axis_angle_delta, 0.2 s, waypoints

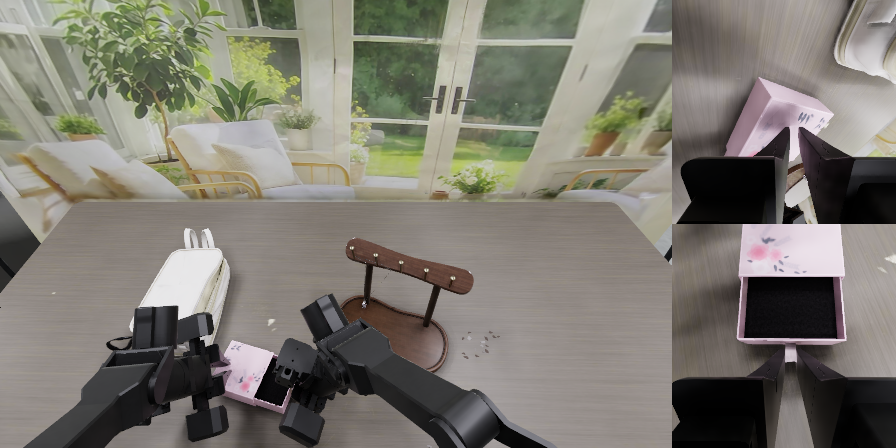R 336 73 21, 12 50 -86, 96 -27 -2, 9. L 359 208 49, 51 -27 -82, 85 28 44, 8. Camera 67 -1 681, 73 2 -68, 3 -100 0

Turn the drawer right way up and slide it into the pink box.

right position: 0.7 2.2 0.1; rotation: -0.71 -0.15 -0.68 0.9; gripper: 0.7
left rotation: 0.38 0.89 -0.24 0.8; gripper: 0.8
